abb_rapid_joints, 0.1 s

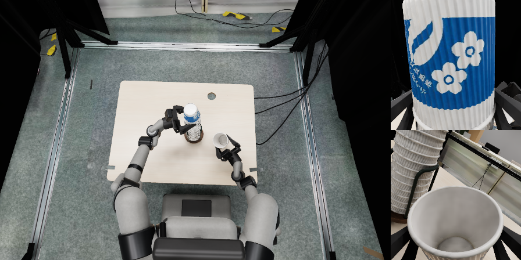R joints 20 23 -10 -80 -20 -40 -6, 420 -115 127, 84 53 -10, 52 -74 43, 73. L joints -9 19 -21 -63 32 -32 -72, 490 37 268, 23 -96 14, -97 -23 0, 78. Camera 74 9 1340, 31 1 -95, 3 -100 0
T_ROB_R: MoveAbsJ [20.4,22.8,-10.0,-80.3,-20.5,-39.7,-6.0], vmax, fine, tool0;
T_ROB_R: g_MoveTo 72.7;
T_ROB_L: MoveAbsJ [-8.9,19.3,-20.8,-63.3,32.5,-32.1,-72.3], vmax, fine, tool0;
T_ROB_L: g_MoveTo 78.1;

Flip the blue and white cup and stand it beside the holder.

T_ROB_R: MoveAbsJ [18.7,19.1,-10.0,-72.7,-10.9,-41.3,-12.2], vmax, fine, tool0;
T_ROB_R: g_MoveTo 70.4;
T_ROB_L: g_MoveTo 75.4;
